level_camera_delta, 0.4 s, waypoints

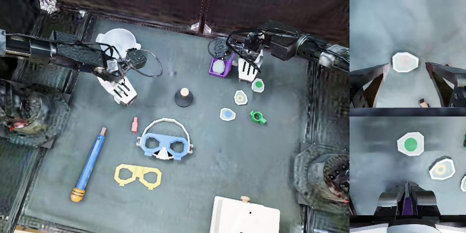R 234 680 340, 1 100 -2, -29 -1 -96, 0. L -169 690 264, 5 100 1, 70 -3 -71, 60. Camera 727, 1 96 27, 100 -1 0

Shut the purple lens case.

R486494506500500500501 L499500500500500500501
